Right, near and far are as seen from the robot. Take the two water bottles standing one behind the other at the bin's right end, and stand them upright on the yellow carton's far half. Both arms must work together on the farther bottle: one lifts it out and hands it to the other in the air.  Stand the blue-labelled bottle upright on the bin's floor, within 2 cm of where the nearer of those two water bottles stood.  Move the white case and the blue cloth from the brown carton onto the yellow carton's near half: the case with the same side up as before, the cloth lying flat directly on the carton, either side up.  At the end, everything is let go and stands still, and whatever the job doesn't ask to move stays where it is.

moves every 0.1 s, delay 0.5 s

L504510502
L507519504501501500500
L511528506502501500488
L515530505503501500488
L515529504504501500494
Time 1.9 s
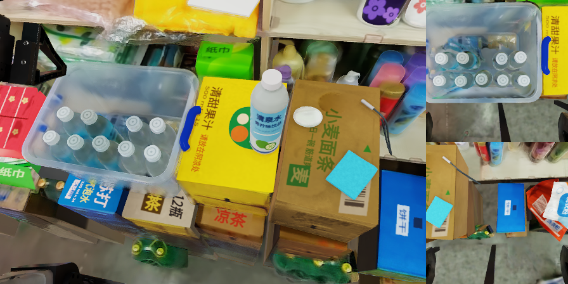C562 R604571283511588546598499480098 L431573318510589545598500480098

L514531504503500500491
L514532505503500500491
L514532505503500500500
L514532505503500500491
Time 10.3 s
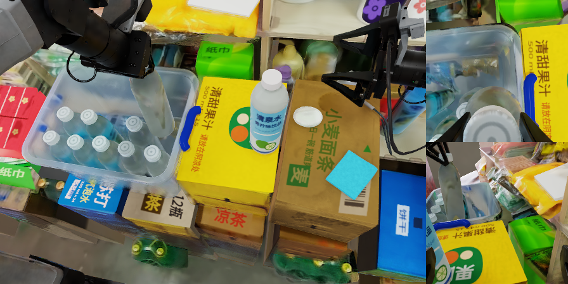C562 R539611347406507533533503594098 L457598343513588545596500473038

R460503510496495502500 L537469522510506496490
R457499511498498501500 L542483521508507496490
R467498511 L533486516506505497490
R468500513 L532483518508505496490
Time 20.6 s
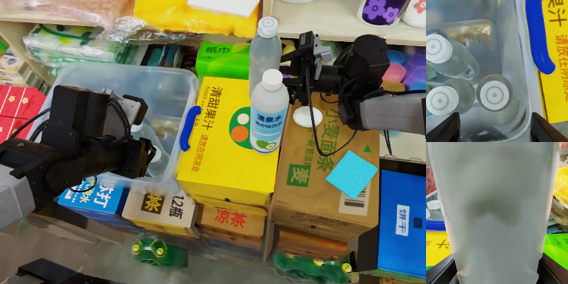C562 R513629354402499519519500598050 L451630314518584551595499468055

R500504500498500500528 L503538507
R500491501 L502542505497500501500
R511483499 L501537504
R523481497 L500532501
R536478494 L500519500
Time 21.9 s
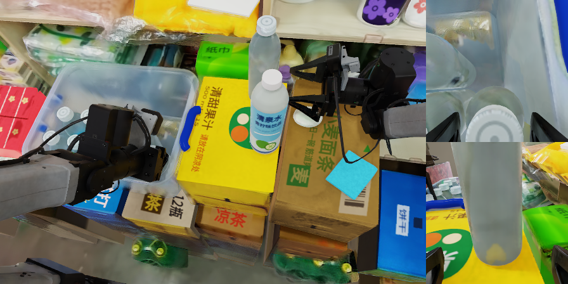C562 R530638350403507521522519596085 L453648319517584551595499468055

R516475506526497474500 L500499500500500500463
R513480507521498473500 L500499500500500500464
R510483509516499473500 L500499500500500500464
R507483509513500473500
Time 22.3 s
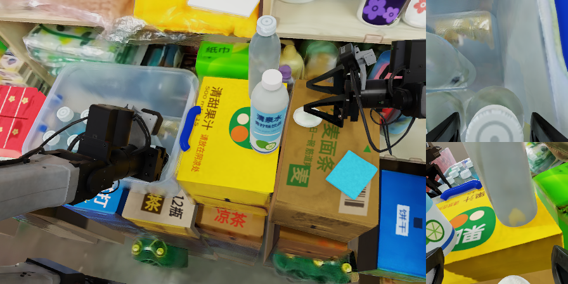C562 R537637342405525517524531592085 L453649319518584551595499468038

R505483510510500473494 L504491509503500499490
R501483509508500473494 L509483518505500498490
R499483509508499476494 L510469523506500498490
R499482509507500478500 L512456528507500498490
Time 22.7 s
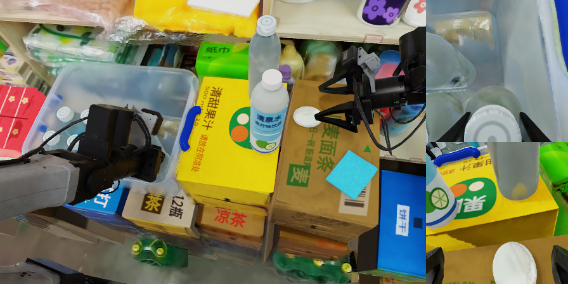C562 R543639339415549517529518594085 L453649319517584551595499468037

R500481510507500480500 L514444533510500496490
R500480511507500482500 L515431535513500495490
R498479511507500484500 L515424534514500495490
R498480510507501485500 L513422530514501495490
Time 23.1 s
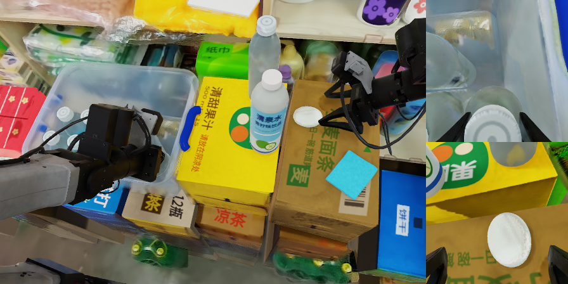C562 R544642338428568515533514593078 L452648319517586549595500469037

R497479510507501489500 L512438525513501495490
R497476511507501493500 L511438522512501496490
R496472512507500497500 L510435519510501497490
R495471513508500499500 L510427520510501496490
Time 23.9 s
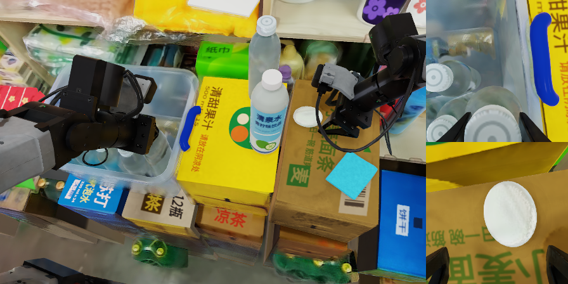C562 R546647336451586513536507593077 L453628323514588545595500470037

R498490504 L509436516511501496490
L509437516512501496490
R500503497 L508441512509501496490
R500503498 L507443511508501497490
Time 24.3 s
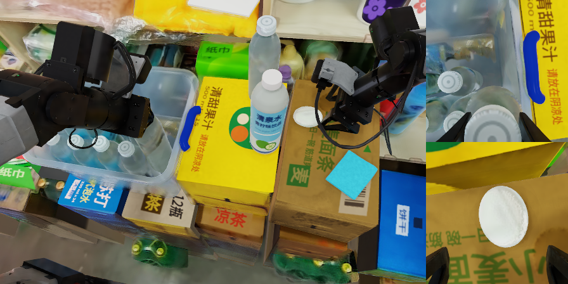C562 R545641339451586517536501593077 L454614325514588544595500470037

R499503498 L508447513509501497490
R499503498 L508453512508501497490
R500503498 L507459510507501497490
R500502498 L507463509507501497490
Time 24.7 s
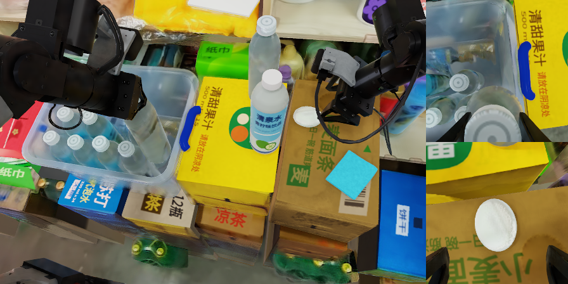C562 R545639340451585519536500593077 L454602326514588545595500470037

R500502498 L507465509508501497490
R500502498 L506465509508501497490
R500502499 L506466508508501497490
R499502499 L506466508508501497490
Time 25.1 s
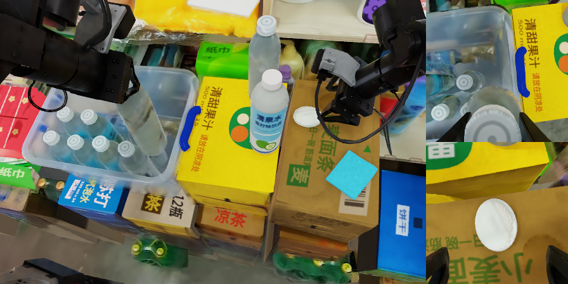C562 R545639340451585519536500593077 L455594327514588545595500470037

R500502499 L506467508508501497490
R500502499 L506470508508501497490
R500502499 L506473508508501497490
R500502499 L506475507507501497490
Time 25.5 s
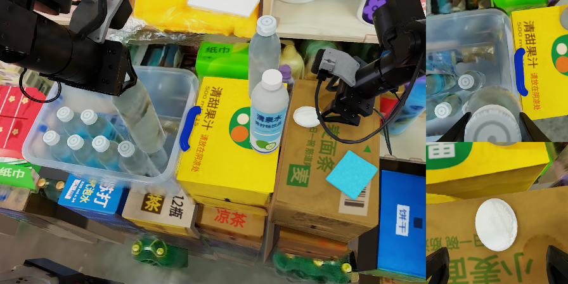C562 R545639340451585519536500593077 L455591327514588545595500470037

R500502499 L506476506507501497490
R500502499 L506476507508501497490
R500502499 L506475507508501497490
R500502499 L505478505507501497490
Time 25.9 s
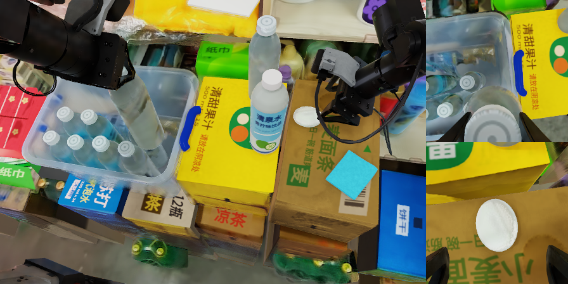C562 R544639340451585519536500593077 L455589327514588545595500470037

R500502499 L504485503505501498490
R500502499 L502492501503501499490
R500502499 L501494500
R500502499 L500495501
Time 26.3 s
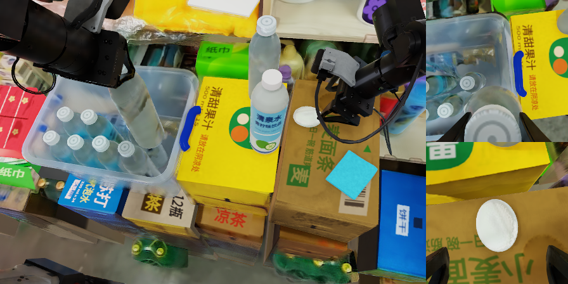C562 R544639340451585519536500593077 L455587328515587547595500470037

R500502499 L500495500
R500502499 L500496500
R500502499 L500496499
R500502499 L500497499
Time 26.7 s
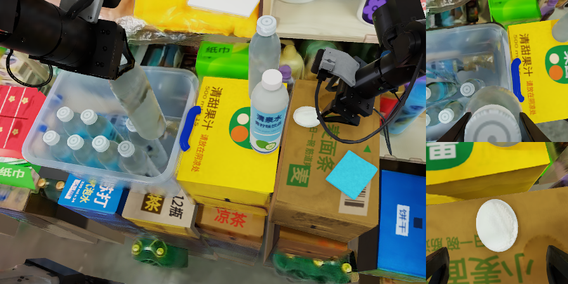C562 R544639340451585519536500593077 L456585329516586549595500469037

R500502499
hold
hold
hold
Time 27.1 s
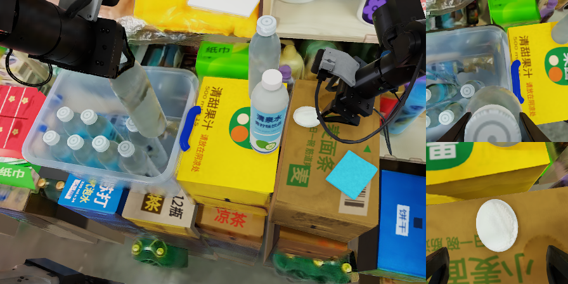C562 R544639340451585518536500593077 L456584329516585550595500469037

L510501507500502500490
L520501514500503500490
L530503522499505500490
L535510527497505501490
L535515527496505501490
L536515527496505501490
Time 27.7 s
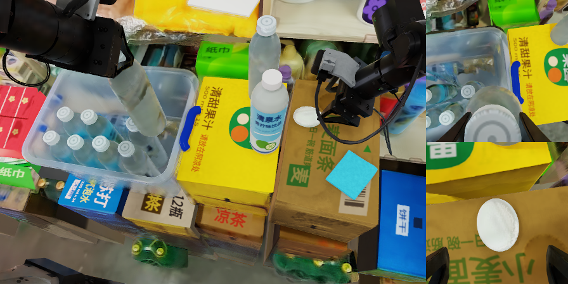C562 R544640339451585518536501593077 L456583329517584551595500469037

L536512527497505501490
L537511527498505501490
L525512518497503501490
L524515518497504501490
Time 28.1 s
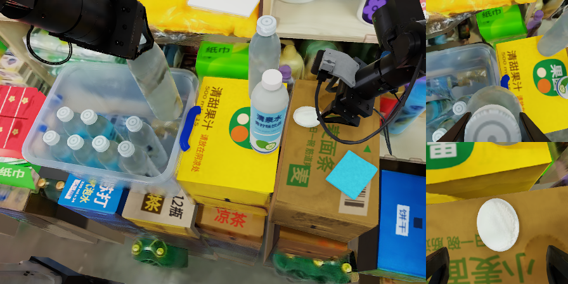C562 R544640339451585518536501593077 L467581336521583551592500461037

L527517521497505502490
L530518521497505502490
L526530515496505502490
L519538511495503503490
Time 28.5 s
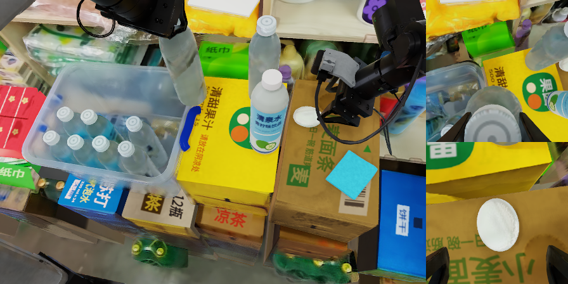C562 R544640339451585518536501593077 L479582345525583550589500455037

L510544507496502502490
L505552502495501503490
L500553496493501504490
L497547491492501505490
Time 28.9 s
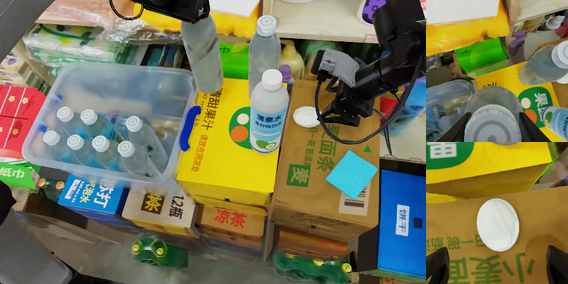C562 R544640339451585518536501593077 L488584352527582550588500452037

L498536493495501503490
L498531494496501502490
L497526492495501503490
L497520491495501503490
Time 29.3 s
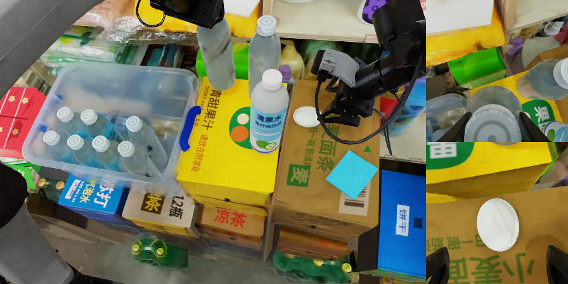C562 R544640339451585518536501593077 L490593355528582550587500452037

L497515492496501502490
L497515492496501502490
L497515492496501502526
L497515492496501502526
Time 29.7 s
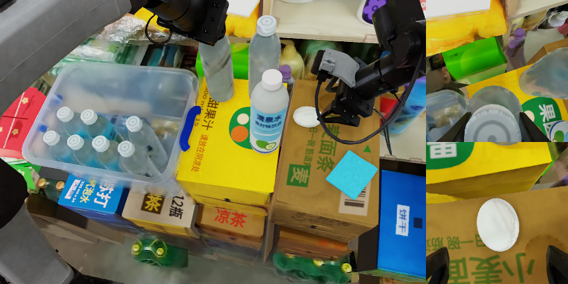C562 R544640339451585518536501593077 L490599355527583549587500452037

L498512493497501502521
L497518492495501503500
L498521494494501503500
L499517496495501503500
L498502495496500502500
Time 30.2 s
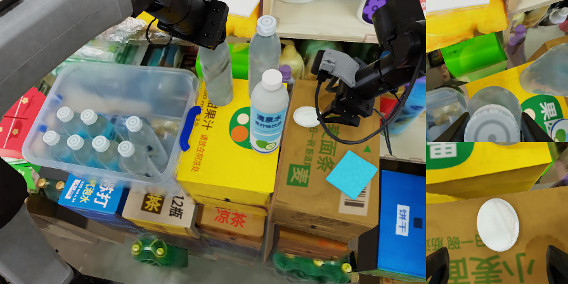C562 R544640339451585518536501593077 L490598355528582550587500452061

L496490493497500502500
L496465492
L497441493503500498500
L509437484505504497500
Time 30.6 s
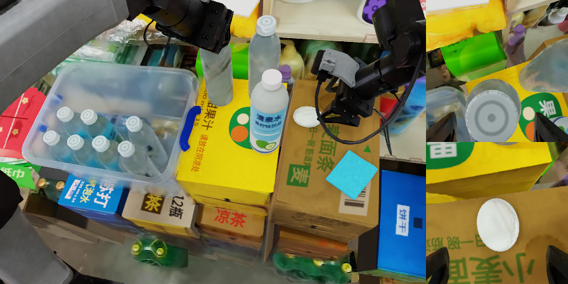C562 R544640339451585518536501593077 L490599354528583549587500451061

L520445473505508496500
L529462467505511497500
L530472468505511496500
L528479469504510497500
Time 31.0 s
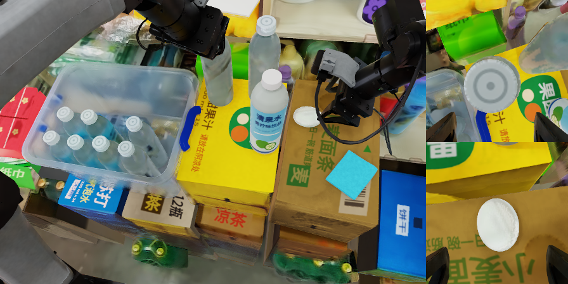C562 R544640339451585518536501593077 L487595348524587542587500451061

L525485471503509498500
L522491473501508499500
L516494478501507499500
L511495482501505499500
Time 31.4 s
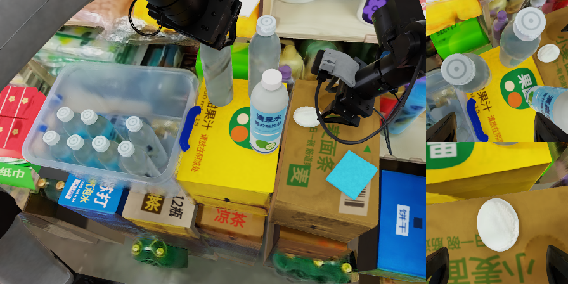C562 R544640339451585518536501593077 L495584338530586541581500441061

L509494485501504499500
L506493490
L505493492501502499500
L503494493
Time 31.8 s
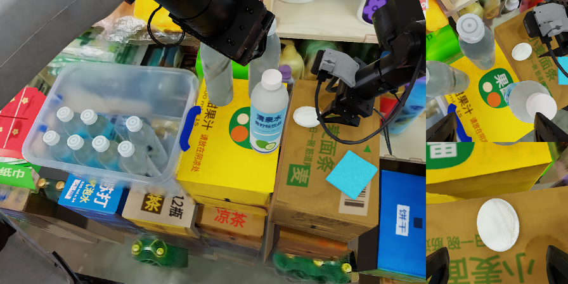C562 R544640339451585518536501593077 L505582329536585539574500432061

L504493493501502499500
L504493493
L504493493501501499500
L504493492501502499500
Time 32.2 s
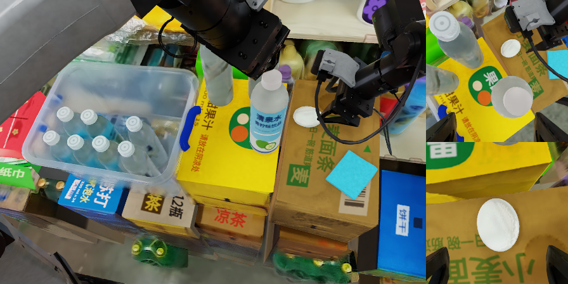C562 R544640339451585518536501593077 L508582325537585537570500429061

L502493494
L500493497
L499493498
L498493499
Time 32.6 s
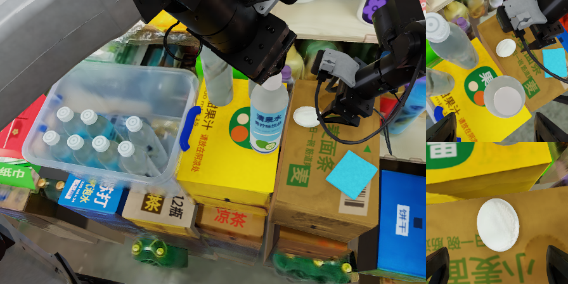C562 R544640339451585518536501593077 L510582323538585536568500427061

L498493499
L498493499
L499493499
L499493500
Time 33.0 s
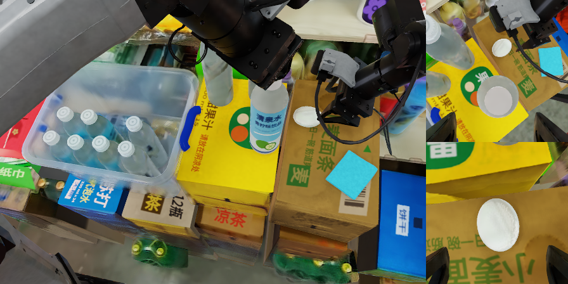C562 R544640339451585518536501593077 L511582322539585535567500426061

L500495500
L500496501
L500497501
L501497501
L500497501
L501497501
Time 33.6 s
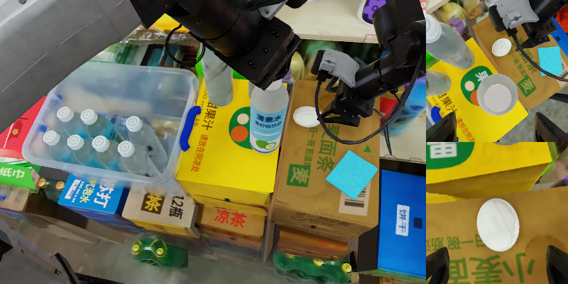C562 R544640339451585518536501593077 L510581321539585535567500426061

L500498501
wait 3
R495512502 L503512502
R491524504 L506524504
R487536503 L507538504
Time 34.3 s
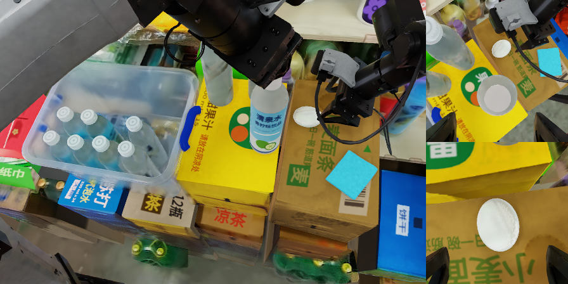C562 R544640339451585518536501593077 L510580321539585536567500426061

R487541501 L505550502497500503500
R491536501498502500500 L503549501496500504500
R494530502498503499500 L501544500496500503500
R499517501498503499500 L500530500497500503500
R501508501499503499500 L498523498497500503500
